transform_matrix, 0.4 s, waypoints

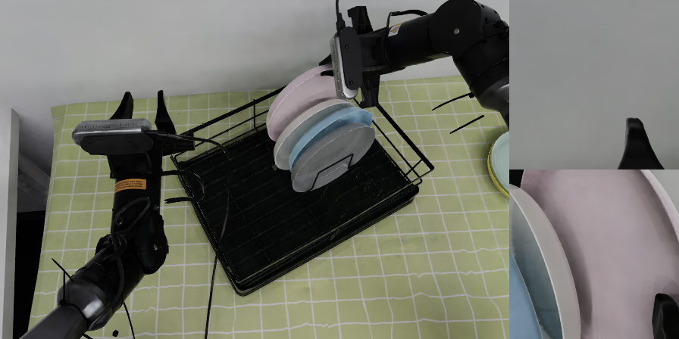R 489 -88 248, 42 52 -74, 83 10 55, 10. L 422 197 281, 100 -3 -1, -3 -100 -2, 40. Camera 89 66 732, 42 -4 -91, -8 -100 0
right matrix: -0.362 0.831 0.422 0.489 0.847 0.104 0.521 -0.088 0.390 0.546 -0.742 0.248; gripper: 0.010
left matrix: 0.007 -0.026 1.000 0.422 -0.023 -0.999 -0.025 0.197 1.000 -0.023 -0.008 0.281; gripper: 0.040

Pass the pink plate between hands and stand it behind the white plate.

right matrix: -0.365 0.823 0.436 0.487 0.845 0.097 0.525 -0.089 0.390 0.560 -0.731 0.211; gripper: 0.000
left matrix: 0.005 -0.025 1.000 0.422 -0.024 -0.999 -0.025 0.197 1.000 -0.024 -0.006 0.281; gripper: 0.039
